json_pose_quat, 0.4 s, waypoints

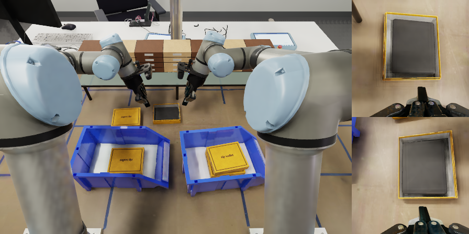R 617 -42 85, -20 33 -92, 98 4 -20, 0. L 609 129 84, -17 -35 -92, -98 -4 20, 0. Camera 0 0 759, 62 0 -78, 0 -100 0
{"right": {"position": [0.617, -0.042, 0.085], "rotation": [0.191, -0.690, -0.697, -0.049], "gripper": 0.000}, "left": {"position": [0.609, 0.129, 0.084], "rotation": [0.190, 0.720, -0.665, 0.055], "gripper": 0.000}}

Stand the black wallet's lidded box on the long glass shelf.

{"right": {"position": [0.616, -0.044, 0.053], "rotation": [0.197, -0.690, -0.695, -0.044]}, "left": {"position": [0.609, 0.127, 0.052], "rotation": [0.193, 0.720, -0.665, 0.053]}}
